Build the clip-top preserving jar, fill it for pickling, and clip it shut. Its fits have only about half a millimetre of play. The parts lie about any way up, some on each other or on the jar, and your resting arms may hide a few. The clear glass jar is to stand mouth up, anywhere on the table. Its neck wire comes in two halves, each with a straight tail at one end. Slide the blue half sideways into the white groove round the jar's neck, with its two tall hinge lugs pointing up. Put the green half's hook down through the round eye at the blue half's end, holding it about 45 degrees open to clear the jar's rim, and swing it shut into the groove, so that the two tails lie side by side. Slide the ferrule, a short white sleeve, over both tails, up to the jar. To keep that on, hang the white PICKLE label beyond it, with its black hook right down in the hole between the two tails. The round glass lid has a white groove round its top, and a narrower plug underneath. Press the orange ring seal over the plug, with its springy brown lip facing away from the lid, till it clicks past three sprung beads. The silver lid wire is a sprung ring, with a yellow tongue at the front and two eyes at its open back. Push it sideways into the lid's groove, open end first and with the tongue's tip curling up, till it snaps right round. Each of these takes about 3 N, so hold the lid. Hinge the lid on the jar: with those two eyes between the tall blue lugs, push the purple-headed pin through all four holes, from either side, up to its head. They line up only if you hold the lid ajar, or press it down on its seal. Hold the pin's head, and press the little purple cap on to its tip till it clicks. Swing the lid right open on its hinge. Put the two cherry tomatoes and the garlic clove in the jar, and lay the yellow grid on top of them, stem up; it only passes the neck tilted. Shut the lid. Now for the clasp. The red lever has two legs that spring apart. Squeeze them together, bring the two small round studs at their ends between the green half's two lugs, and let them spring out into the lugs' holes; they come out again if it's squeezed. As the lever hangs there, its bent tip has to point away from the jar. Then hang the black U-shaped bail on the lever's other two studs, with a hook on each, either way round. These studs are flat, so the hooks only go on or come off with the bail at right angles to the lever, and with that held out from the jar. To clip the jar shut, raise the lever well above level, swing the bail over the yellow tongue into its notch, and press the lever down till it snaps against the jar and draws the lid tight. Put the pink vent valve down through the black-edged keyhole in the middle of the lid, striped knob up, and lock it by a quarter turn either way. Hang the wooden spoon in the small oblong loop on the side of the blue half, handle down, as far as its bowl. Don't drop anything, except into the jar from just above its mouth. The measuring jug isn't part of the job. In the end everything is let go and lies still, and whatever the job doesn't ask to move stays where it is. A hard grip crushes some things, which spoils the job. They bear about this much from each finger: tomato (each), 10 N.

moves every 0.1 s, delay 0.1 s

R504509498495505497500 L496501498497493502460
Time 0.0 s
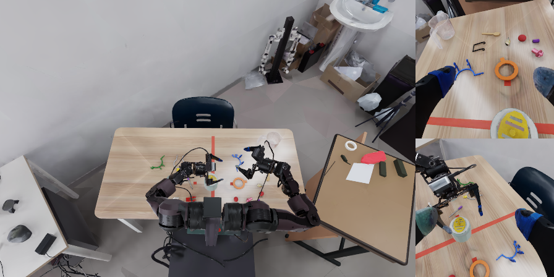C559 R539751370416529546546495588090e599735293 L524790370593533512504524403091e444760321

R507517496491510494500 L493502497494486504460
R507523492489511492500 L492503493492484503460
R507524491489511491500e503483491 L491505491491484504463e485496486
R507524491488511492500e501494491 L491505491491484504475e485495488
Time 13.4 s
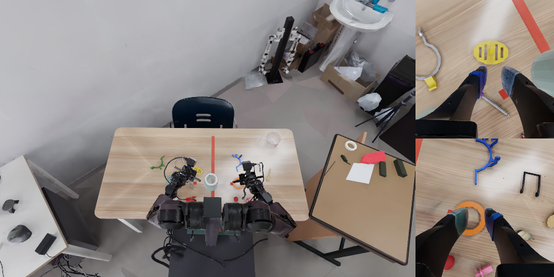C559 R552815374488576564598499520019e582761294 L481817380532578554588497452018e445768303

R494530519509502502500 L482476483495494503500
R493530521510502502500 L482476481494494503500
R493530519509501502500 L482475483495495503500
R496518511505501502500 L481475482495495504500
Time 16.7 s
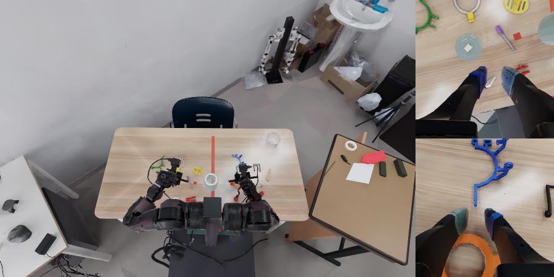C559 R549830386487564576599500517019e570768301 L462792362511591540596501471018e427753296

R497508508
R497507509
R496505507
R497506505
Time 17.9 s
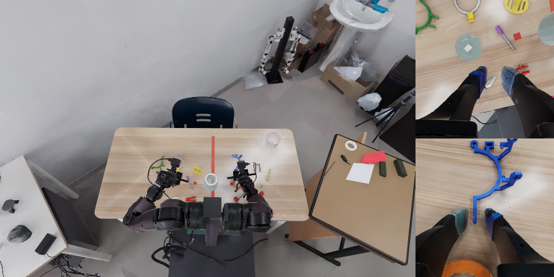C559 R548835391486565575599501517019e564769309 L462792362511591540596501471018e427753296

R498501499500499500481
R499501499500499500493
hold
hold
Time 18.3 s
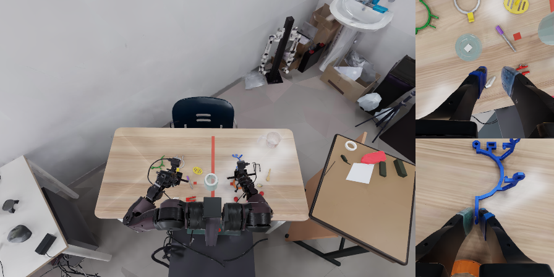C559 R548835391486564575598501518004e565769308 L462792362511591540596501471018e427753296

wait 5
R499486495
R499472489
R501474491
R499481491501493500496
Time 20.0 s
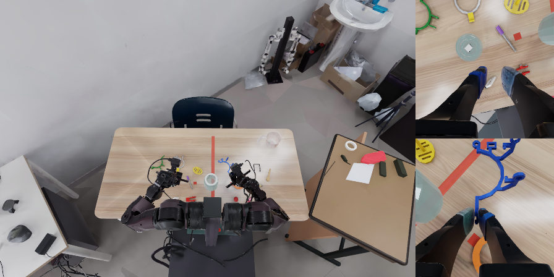C559 R532818375450564557576502565004e580763300 L462792362511591540596501471018e425751297

R483485485502481499496 Le495493502
R491488493502489499496
R492492494502488499496
R489493492501485499496
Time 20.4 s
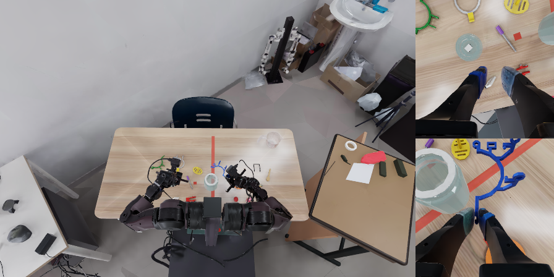C559 R526815370439565546561501579004e582761302 L462792362511591540596501471018e425750297

R492494495501489499496
R498501499502496499496
R501507500
R500509499
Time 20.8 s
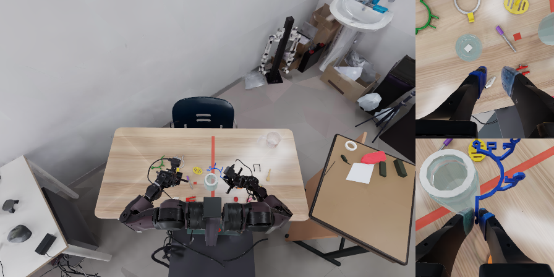C559 R524815368435565540552499585004e582760303 L462792362511591540596501471018e424750297

R498508498
R497504499
R497501498
R496500496e504497500 Le497495502
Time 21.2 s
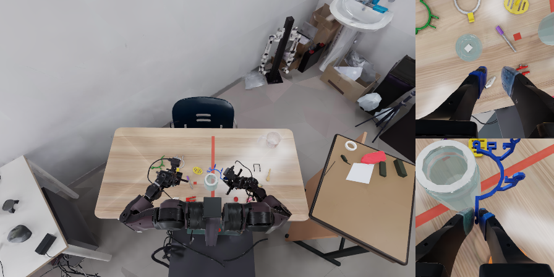C559 R523817367435565540552499585004e581761303 L462792362511591540596501471018e424749297

R496500493e504497499 Le497495502
R497498494
R500497499
R501498500
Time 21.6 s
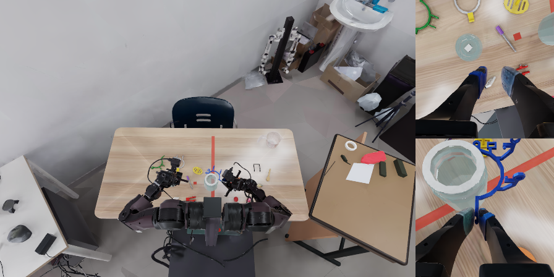C559 R521817365435565540552499586004e582761303 L462792362511591540596501471018e424748298

R501498501
R502498501
R502498501
hold
hold
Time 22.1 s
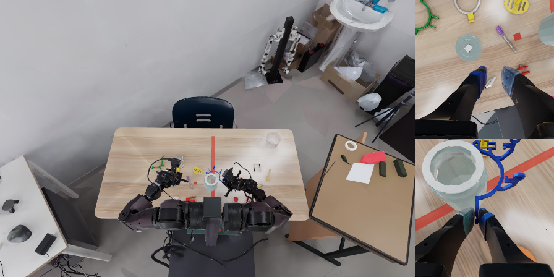C559 R522817365435565540552499585004e582760303 L462792362511591540596501471018e424748298

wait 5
R499500499500501501496
R498499498
R497499497
R497499497
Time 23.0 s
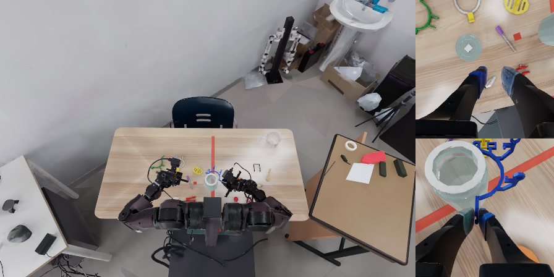C559 R521817365435564541553500585004e582760302 L462792362511591540596501471018e424748298

R498500498
hold
hold
hold
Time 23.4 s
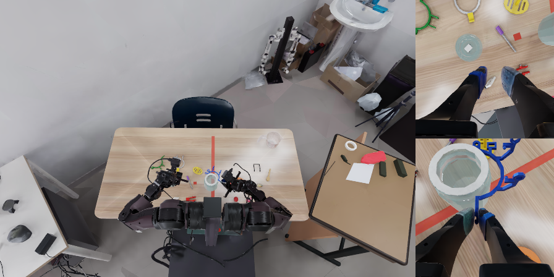C559 R521817364435564541553500585004e582761302 L462792362511591540596501471018e424748298

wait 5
R499500497
R497500495
R496501493
R497501494
R497501493
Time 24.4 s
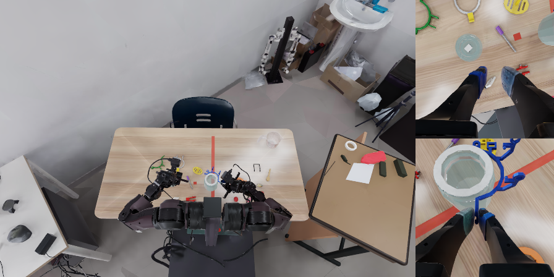C559 R519817362435563541554500584004e582761301 L462792362511591540596501471018e424748298

R497501493
R497501492
R496501492
R497501494
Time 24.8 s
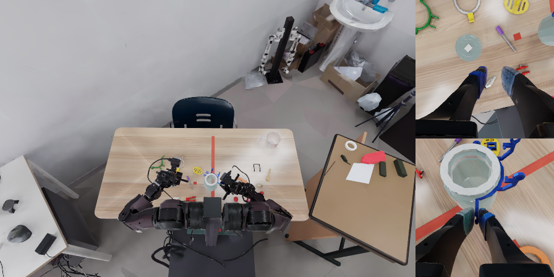C559 R518817360435564542554500584004e582761300 L462792362511591540596501471018e424748298

R498501496
R499501498
R499501498
R500501498
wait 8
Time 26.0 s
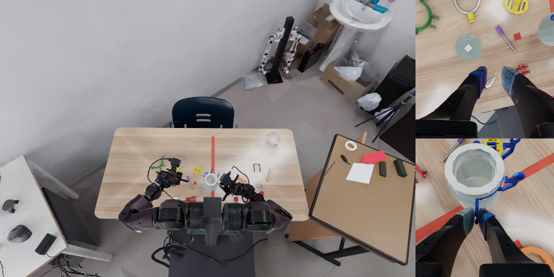C559 R518817360435564541553500585004e582761299 L462792362511591540596501471018e424748298

R499500499500499499496
R498500497
R499500498
R499500498
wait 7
R500500500500500500514
R500500500500500500511
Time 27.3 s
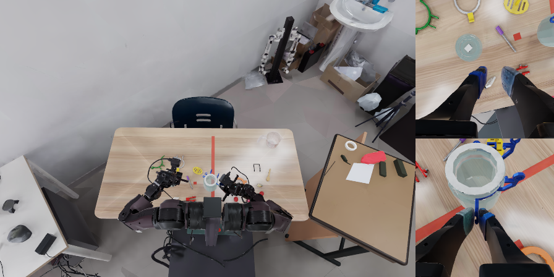C559 R517817359435564541553499585006e583761299 L462792362511591540596501471018e424748298

R500500501500500500508
R501499503
R501499503
R501499503
R500499502
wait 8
R504496498 L493510508503491501532
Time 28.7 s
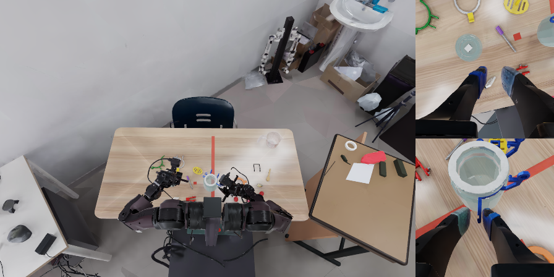C559 R517817358435564540552500585014e583760299 L462792362511591540596501471018e424749298

R508492496 L486519516505483502532
R517486492 L484526517504481502520
R523482488 L485528516503481502500
R526483492497506497500 L485527517504481502500
